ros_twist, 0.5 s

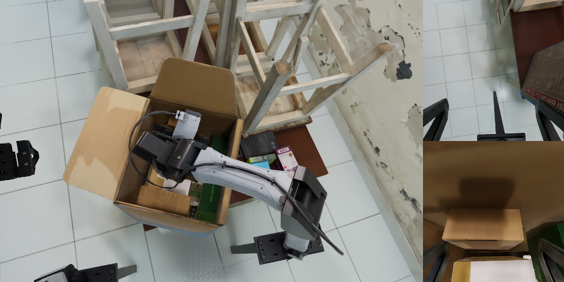R 346 -25 351, 73 -21 -65, -36 -93 -10, 98. L 274 349 493, 45 -2 -89, -1 -100 2, 98. Camera 30 25 1062, 36 -16 -92, -18 -98 11

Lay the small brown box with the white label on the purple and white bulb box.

right_twist: {linear: {x: 0.006, y: -0.001, z: -0.006}, angular: {x: 0.01, y: 0.00, z: 0.00}}
right_gripper: {position: 0.097}
left_twist: {linear: {x: 0.000, y: 0.000, z: 0.000}, angular: {x: 0.00, y: 0.00, z: 0.00}}
left_gripper: {position: 0.098}
